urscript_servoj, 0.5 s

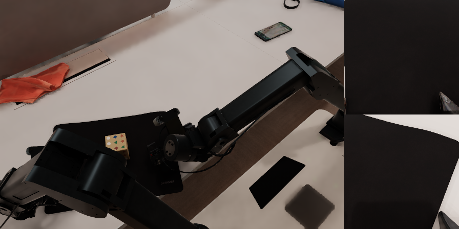R joints 69 142 106 -24 47 60, 312 169 16, 79 6 -61, -2 -99 -13, 87. L joints 39 126 80 -33 53 72, 415 445 14, 56 -57 -60, -67 -74 8, 87. Camera -59 442 704, 49 -41 -77, -64 -77 0
servoj([1.2053, 2.4761, 1.8477, -0.4230, 0.8145, 1.0537]) # right
rq_move(0) # right
servoj([0.6806, 2.1990, 1.3933, -0.5756, 0.9192, 1.2600]) # left
rq_move(0) # left

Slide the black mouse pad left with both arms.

servoj([1.2135, 2.6289, 2.1614, -0.4253, 0.6797, 1.0102]) # right
rq_move(1) # right
servoj([0.7390, 2.2823, 1.5268, -0.7495, 0.9413, 1.3249]) # left
